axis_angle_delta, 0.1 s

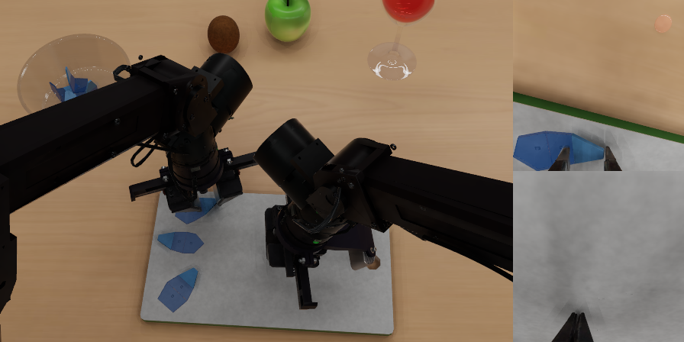R 262 14 24, 1 35 -94, -99 -11 -5, 0. L 335 101 25, 1 -2 -100, 29 -96 2, 22. Camera 3 2 722, 48 4 -88, 2 -100 -4

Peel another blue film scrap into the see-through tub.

right position: 0.0 0.0 -1.4; rotation: -1.00 -0.02 0.09 1.0
left position: -0.4 0.7 0.1; rotation: 0.81 0.54 0.22 1.9; gripper: 1.9
